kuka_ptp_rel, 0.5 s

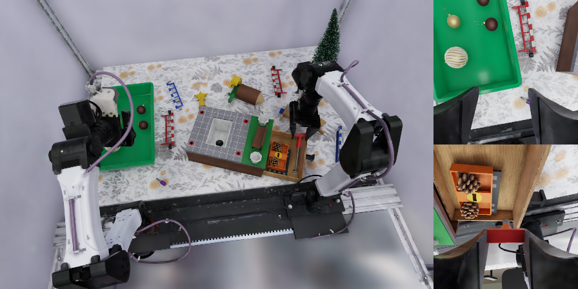R joints 6 90 77 -83 1 20, 213 -273 147, -9 -3 -100, -23 -97 5, 42. L joints 6 51 65 -57 13 11, 233 303 250, 73 -14 -66, -18 -98 1, 63. Camera -167 44 881, 46 -3 -89, -11 -99 -2

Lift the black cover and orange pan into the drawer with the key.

R: PTP_REL {A1 0.46, A2 0.70, A3 -7.05, A4 8.37, A5 1.02, A6 0.25}
R: GRIP(0.0)
L: GRIP(64.1)
